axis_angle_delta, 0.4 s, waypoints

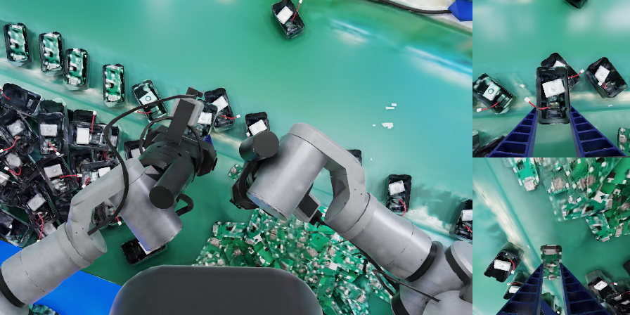R 323 -54 70, 9 13 -99, -81 59 1, 25. L 407 38 68, 60 -23 -77, -36 -93 0, 42. Camera 137 -38 1142, 21 0 -98, 1 -100 0

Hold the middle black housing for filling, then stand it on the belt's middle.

right position: 0.6 -2.8 2.3; rotation: 0.10 -0.07 0.99 16.6; gripper: 0.0
left position: -2.4 -3.5 0.3; rotation: 0.00 -0.01 -1.00 17.5; gripper: 0.0
